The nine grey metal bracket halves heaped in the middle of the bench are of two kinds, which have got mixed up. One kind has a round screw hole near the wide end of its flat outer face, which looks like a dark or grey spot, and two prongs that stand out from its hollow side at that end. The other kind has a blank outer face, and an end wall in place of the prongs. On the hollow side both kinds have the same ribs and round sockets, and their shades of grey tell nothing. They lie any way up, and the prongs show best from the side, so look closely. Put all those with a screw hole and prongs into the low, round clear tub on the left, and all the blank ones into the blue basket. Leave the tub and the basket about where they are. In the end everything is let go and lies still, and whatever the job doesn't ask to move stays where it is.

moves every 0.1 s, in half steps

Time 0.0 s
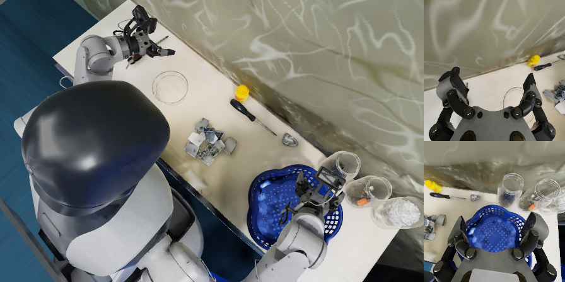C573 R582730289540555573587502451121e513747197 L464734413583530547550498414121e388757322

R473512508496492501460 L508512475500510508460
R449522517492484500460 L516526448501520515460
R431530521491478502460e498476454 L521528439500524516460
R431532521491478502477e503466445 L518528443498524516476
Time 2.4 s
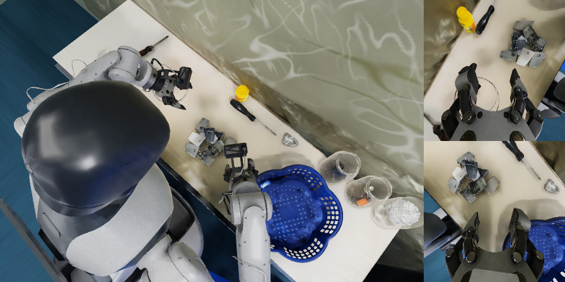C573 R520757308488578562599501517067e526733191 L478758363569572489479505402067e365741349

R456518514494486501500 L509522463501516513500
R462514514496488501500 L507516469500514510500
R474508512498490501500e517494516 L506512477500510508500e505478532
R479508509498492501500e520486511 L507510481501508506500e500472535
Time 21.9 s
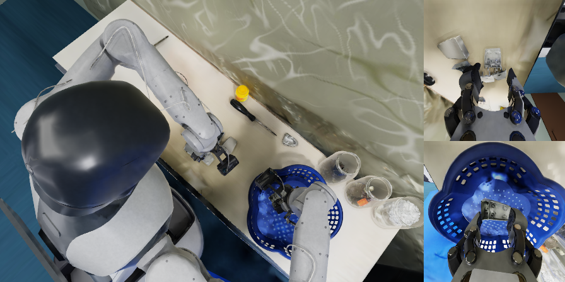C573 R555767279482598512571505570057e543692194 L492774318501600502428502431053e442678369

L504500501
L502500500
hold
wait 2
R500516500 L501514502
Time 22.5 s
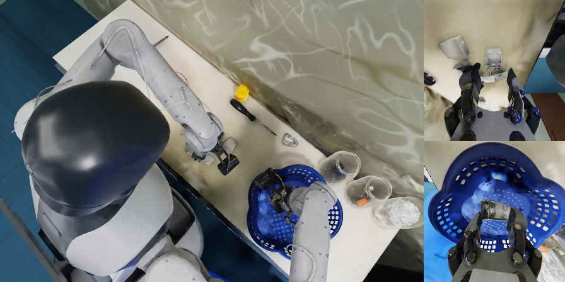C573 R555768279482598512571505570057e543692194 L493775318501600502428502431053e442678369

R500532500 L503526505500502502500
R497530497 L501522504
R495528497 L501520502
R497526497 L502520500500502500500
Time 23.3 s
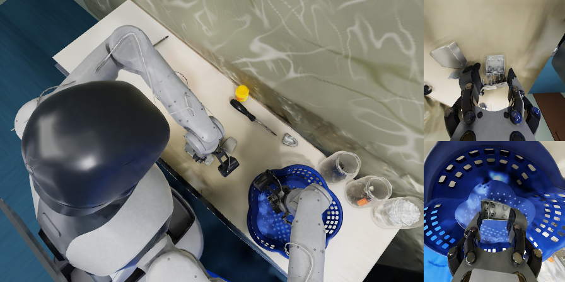C573 R555776280482598512571504570057e544694195 L493782318500600502426501433053e444682368

R499512498 L500508502
R499514498 L501510502
R499516498 L500514500
R497516497 L500512500
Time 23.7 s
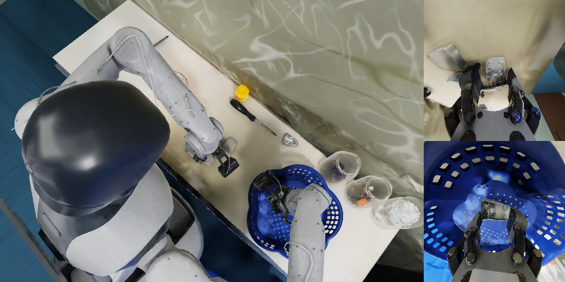C573 R555778280482598512571504570057e544694196 L493784318500600502426502433053e445683368

R497512497 L500506500
R497506497e501492502
R499504498e501492502 Le495508505
Le495508505
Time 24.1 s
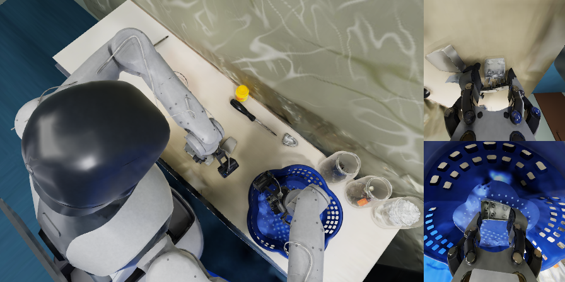C573 R555779279482598512571505570057e544694196 L493785318500600502426502433053e445684367

hold
hold
hold
R499500498500500500521 L500500502500500500460
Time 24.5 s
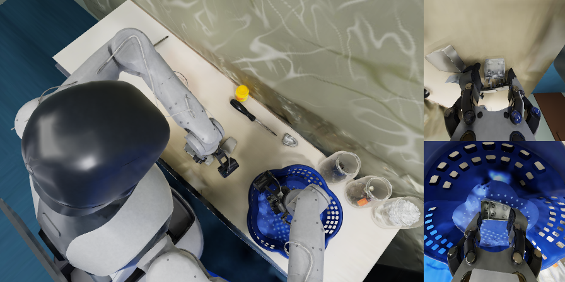C573 R555779279482598512571505570057e544694196 L493785318500600502426501433048e445684368

R499500498500500500521 L500500502500500500460
R500500500500500500518 L500500500500500500460
L500500500500500500460
L500500500500500500460
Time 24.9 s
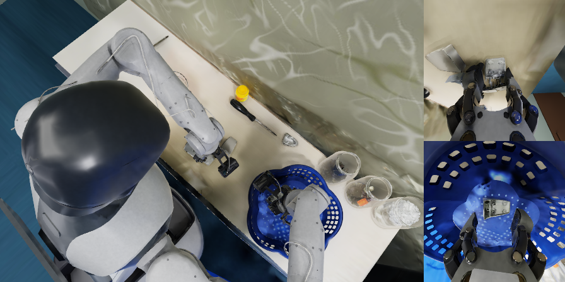C573 R555779279482598512571505570076e544694196 L493785319500600502426501433042e444684368

hold
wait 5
R498470501500500500483 L500470500
R495440503500498500483 L500440502
R480414524503496497488 L486420525497518497490
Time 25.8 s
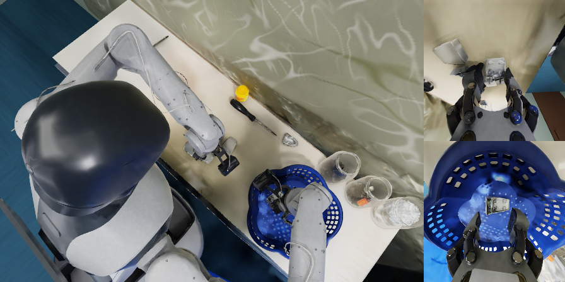C573 R554772280481598511571506570060e544692196 L492777319500600501424501435042e442680370

R466406541505496495500 L472418551497534497490
R452438554505494497500 L466442566499530498490
R450474556503494497500 L467464562499524498490
R444492553 L463480561498522500490
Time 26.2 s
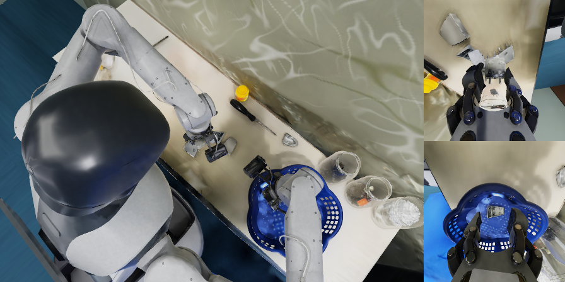C573 R545762290483598513570502571059e546688200 L486767332501600499412501453042e429673377

R461494534 L476488542500512500490
R463498536502496499500 L474494541500512500490e454504520
R456504545 L466494549498522500490e441510525
R442506554502494499500 L461494561496522499490
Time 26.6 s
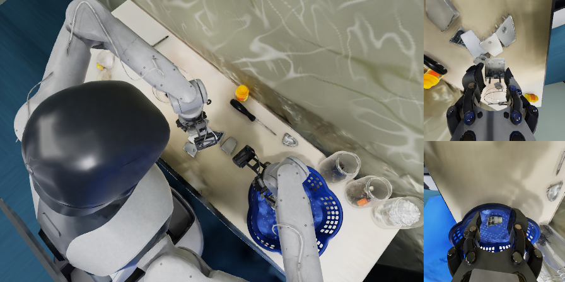C573 R537762298485598514570500572059e548687207 L480765342501600499406501465042e418673381

R457504535500494500500 L475496537498514500490
R457504535500494500500 L475498537498512500490
R453506544e509512547 L466500548498520500490
R442506552502494499500e509514560 L463500563498520500490
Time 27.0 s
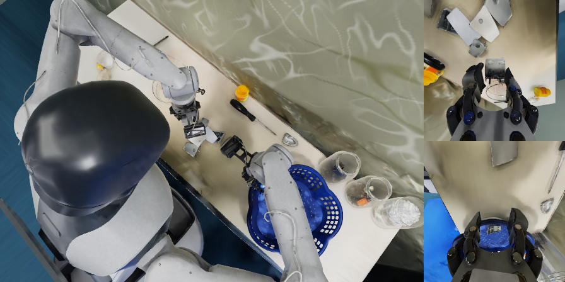C573 R529763306485598515568499573059e550688217 L474765352502600498403501477042e408674384

R459506535 L472502539498514500490
R459504534 L474502539498514500490
R453504544 L468500548496522499490
R442506552500496500500 L463500559496520499490
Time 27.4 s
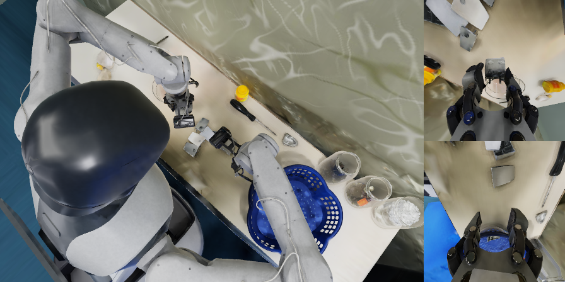C573 R520763315486598516567498574059e551688226 L469765360503600494400502490042e400671384

R461506536 L467496554503514503490
R459506534500496498500 L463496559503516503490e495430476
R455506545 L464498557500520502490e488446481
R442508552502494499500 L459498570501520502490
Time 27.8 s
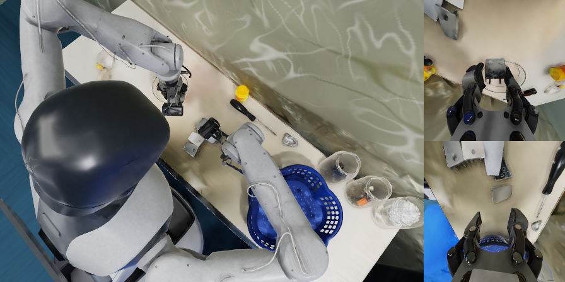C573 R512764323487598516566496575059e550689237 L463765371501600494400502505042e398658381

R461506536 L473498545500512500490
R462508532 L481500528500506500490
R463510536 L487500522500508500490e507470487
R459512535500496500500 L487500522500506500490e514462483
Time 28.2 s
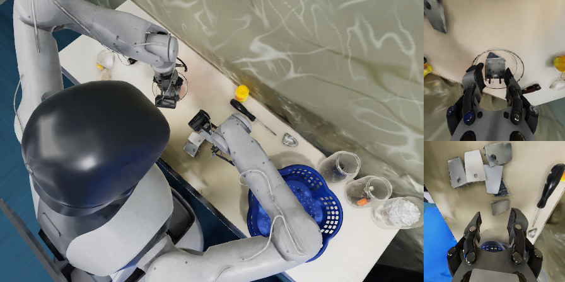C573 R505766330487598517565495576059e548690247 L459765377502600494401503511042e396656380

R466510529 L484498523501506502490
R474508525 L488500518
R484504515 L494500509e518474486
R488508509 L497498503e527466482
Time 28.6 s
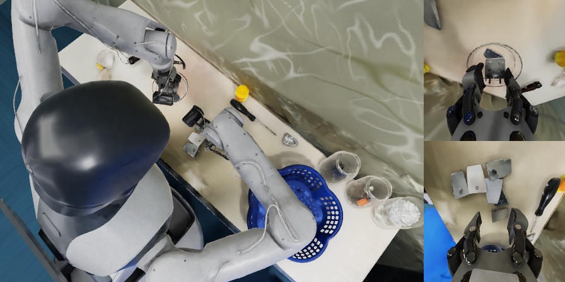C573 R501767334487598517564495577059e546691252 L458765380502600494401502513042e398652377

R488510509 L495498505
R488510509502498500500 L497500503
R490510508 Le525476483
R490510506 Le532470479
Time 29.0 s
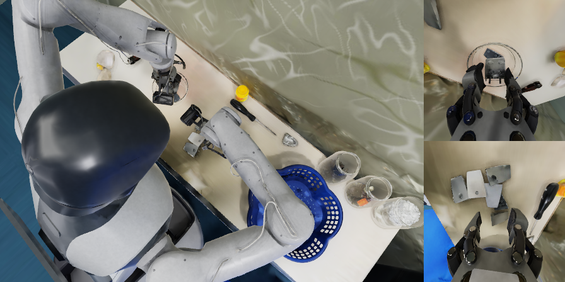C573 R499768336487598518563494577059e545692254 L458765380501600494401502513042e401648375

R490510506 L495498505
R490510506
R493508504 Le525478481
R496506501 Le525478481
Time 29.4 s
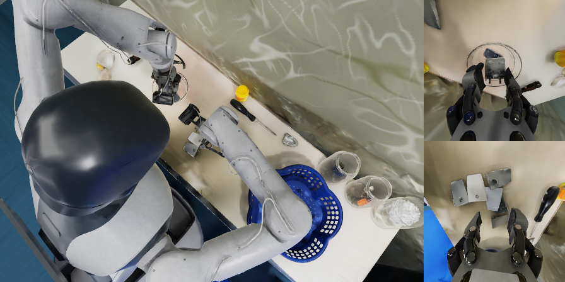C573 R497770337487598518563494577059e544692256 L458765380501600494401502513042e404646373

L497498503
hold
hold
hold
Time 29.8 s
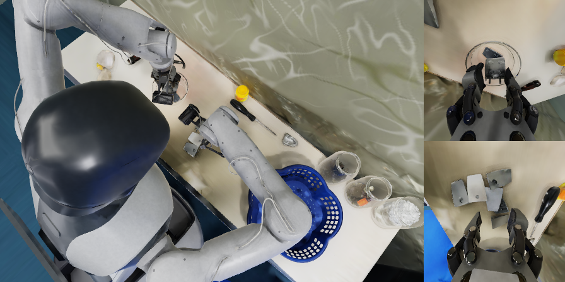C573 R497770337487598518563495577059e544692256 L457765380501600494401502513042e405645372

hold
hold
hold
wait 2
R500516500 L498518500
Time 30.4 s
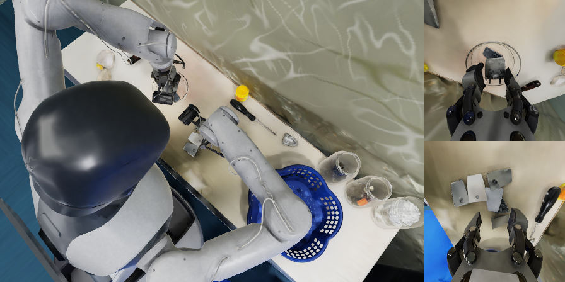C573 R497770337487598518563494577059e544693256 L458765380501600494401502513042e406645372

R498528500 L498536500
R497524497 L496530499
R496520501 L498524500
R497520503 L500524502e520506501
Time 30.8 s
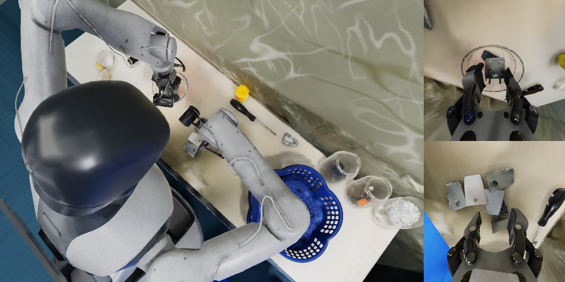C573 R497775337487598518564494577059e544695257 L457771380501600494401502513042e408647373

R496522501 L498526501e522508501
R496518501 L495522503
R498514501 L497518503
R498508501 L500512502
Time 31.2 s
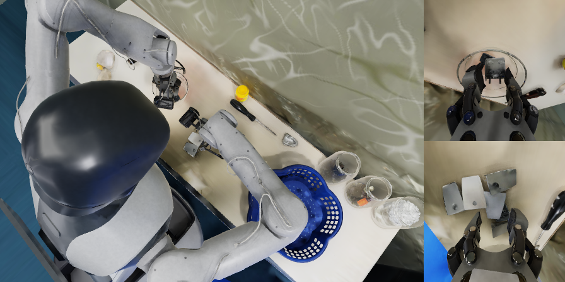C573 R497778338487598518564495577059e543697257 L457774380501600494401502513042e410648374

R498508501 L500510502
R498510501 L500512502
R498512501 L500514500
R498512501 L500512500
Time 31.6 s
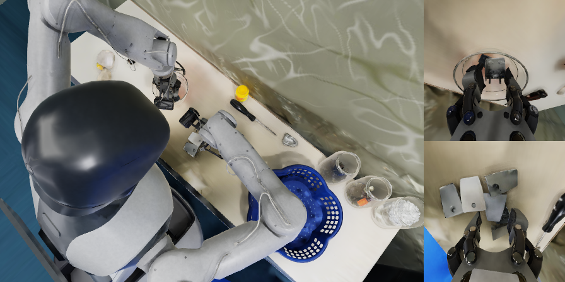C573 R497780338487598518564495577059e543697258 L456777380501600494401501513042e411650374

R498508501 L502508500
L501502502
L502500500
hold
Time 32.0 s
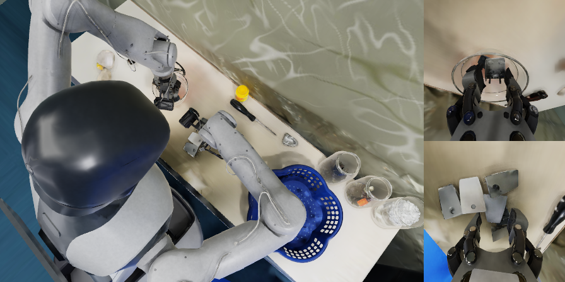C573 R496781338487598518564495577059e543698258 L456777380501600494401501513042e411650375

R500500500500500500460 L502500500500502500514
R500500500500500500460 L502500500500502500512
R500500500500500500460 L502500500500502500510
R500500500500500500468
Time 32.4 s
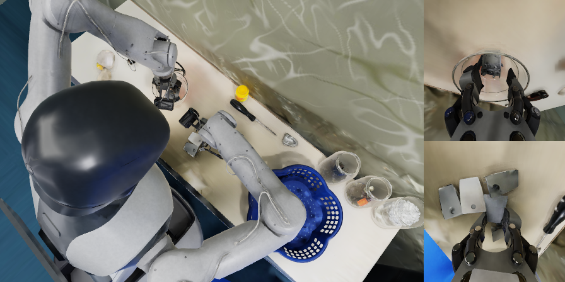C573 R496781338487598518563495577034e543698258 L457777380501600494401501514052e412650375

R500500500500500500468
R500500500500500500468
hold
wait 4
R509472490 L500470500500500500488
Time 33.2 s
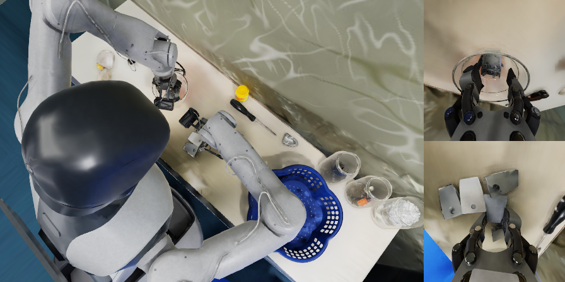C573 R496780338487598517564495577034e543697257 L457776380500600494401501514050e411649374

R516446477 L500438500500500500488
R532418462500496500490 L525424481502506499491
R541406450500492500490 L544428461505512497500
R547426447500494500490 L554460445503516497500
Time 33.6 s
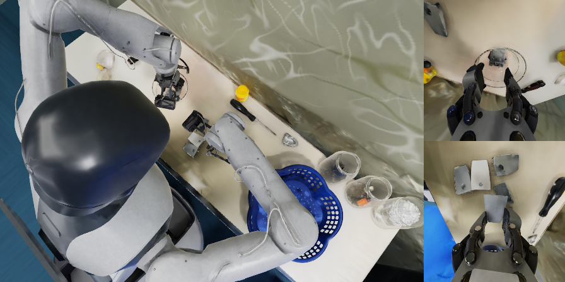C573 R502766329485598515561497579034e547690248 L462764375501600495402502519040e411642369

R547454447500496500490 L554490447502516499500
R546470443498496500490 L550508446502514500500e559498477
R532478460 L533508463502510500500e546496478
R532484460500498500490 L533508467504510499500
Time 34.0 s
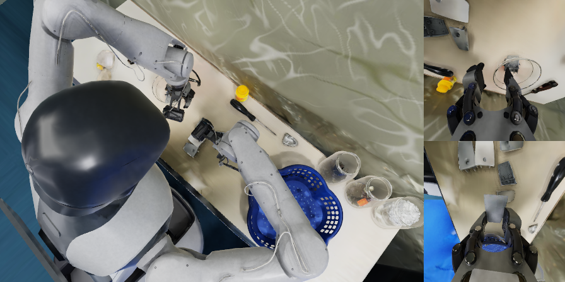C573 R509761321485598514559497581034e550687237 L470764367501600496404502528040e419641365

R537486449 L543510459504510499500
R547486439500496502490 L554512447502514499500
R533490456 L535508465500510500500
R534494459498500500490 L533512467502510500500
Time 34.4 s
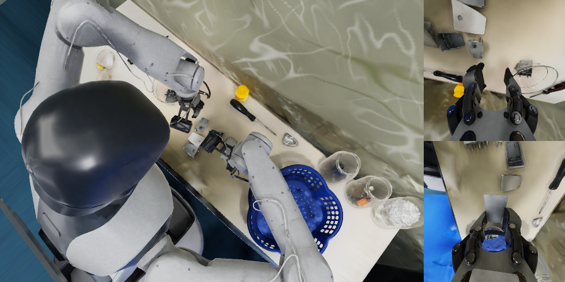C573 R516759310483598513556499583034e551687224 L479766358501600498406502535040e428643362

R537496447498496500490 L540518462502510500500e549512475
R548496437498496500490 L547522449502512499500
R533496456 L532516469502508499500
R532496458500498502490 L519518480502506500500
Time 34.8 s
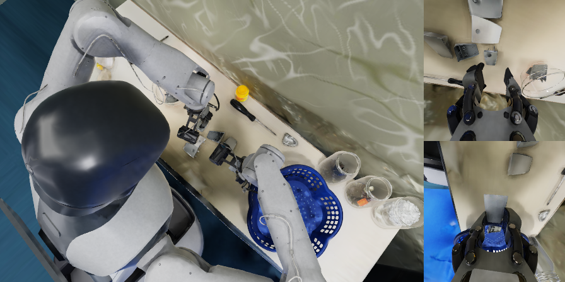C573 R523759301483598511554500584034e549687213 L487770351502600500409502542040e437646358

R539498448 L515522487502506500500
R549498440500498500490 L514526483500506500500
R530498458 L511516490
R530498458500498500490 L505506497
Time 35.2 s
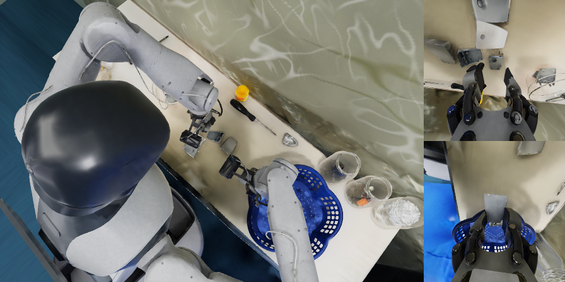C573 R530759291482598510551501586034e547688203 L489773348502600500410502544040e440648357

R537498447498496501490 Le507494487
R547498439498498501490 Le507494487
R534496459 L499500506
R517498481500500500490 L499500506
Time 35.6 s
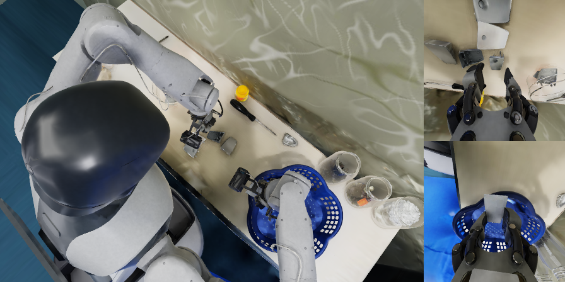C573 R536759282481598508550503587034e544687195 L489774348502600500410502545040e441648355

R522496474 L499500504
R540494452500494500490e465328508
R565490427499496498490e450314511
R567486425497498495490e450350505
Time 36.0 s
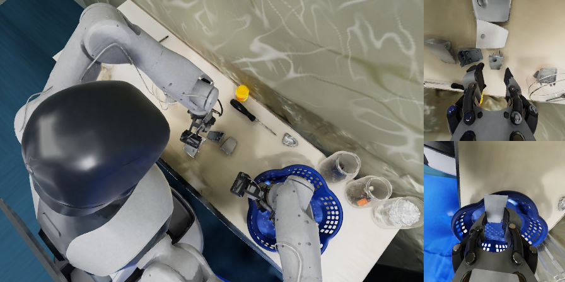C573 R538761278477597509545503589034e541671197 L489774348502600500410502544040e441648356

R574492415495502495490e454392495
R563500426495502495490e467442490
R543508448
R526508467498498500490
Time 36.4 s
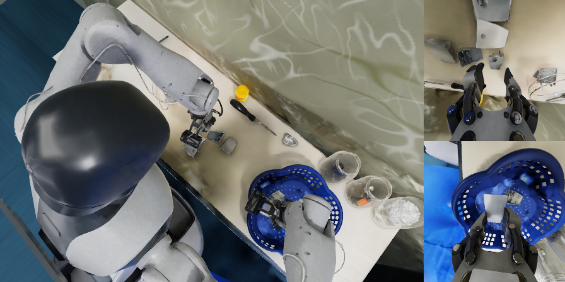C573 R548762265480598506545504589033e536659195 L489774348502600500410502544040e441648355

R518508477e495488503
R514510483 Le504494491
R511512486 Le504494491
R506512493500498500490e499480522
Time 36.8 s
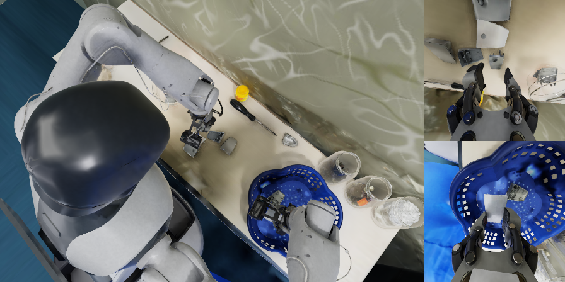C573 R551764262479598506544504590033e535658196 L489774349502600500410502544040e442647354

R503512495e498470533
R507512487
R507512489
R504512493e499478531
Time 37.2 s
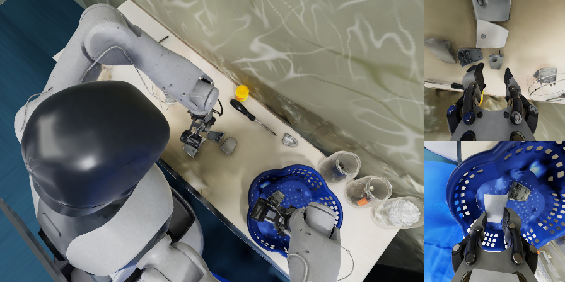C573 R552766261479598506544504590033e535655200 L489774348502600500410502544040e442647354

R501510496e497468540
R502504490
R501500496
hold
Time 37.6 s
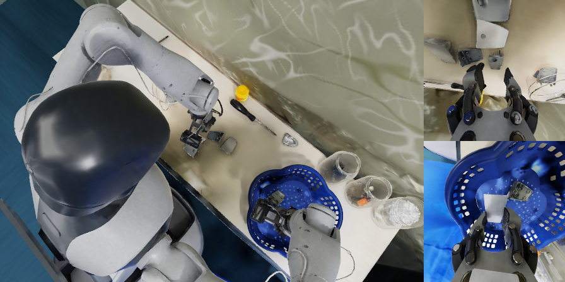C573 R552767260479598505544504590033e535652204 L489774348502600500410502544040e442648354

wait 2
R500518500 L498514501500502500500
R500534500 L495526503500504500500
R499528498e508496535 L495522503
R498524500e507490539 L499520504
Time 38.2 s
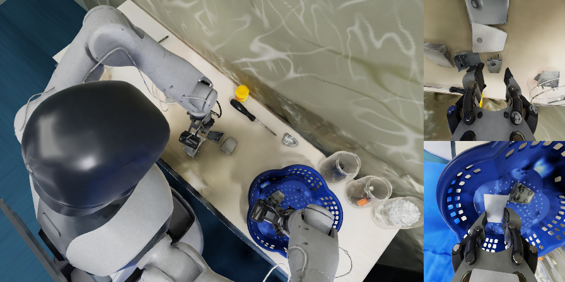C573 R552771261479598506544504590033e537652207 L488777348501600499411502546040e443649355

R501524496 L503520505
R499526496 L499522504502502500500
R500520498 L501516502
R500516500e506502520 L501514502
